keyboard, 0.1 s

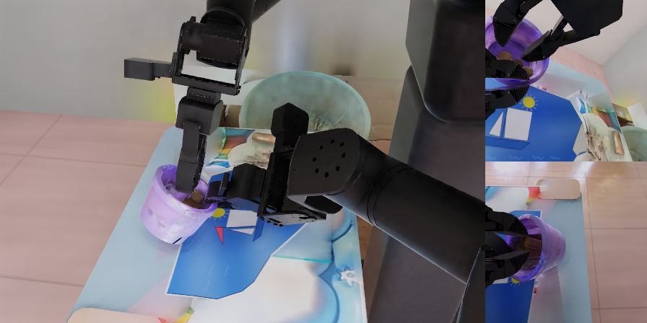R -88 485 613, -19 93 -31, 12 34 93, 26. L -45 524 626, -57 59 57, 79 58 18, 7. Camera 587, 0 58 81, 100 0 0

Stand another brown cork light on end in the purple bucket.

R> d4 r8 w22 i2 e2 j4 z7 L> x7
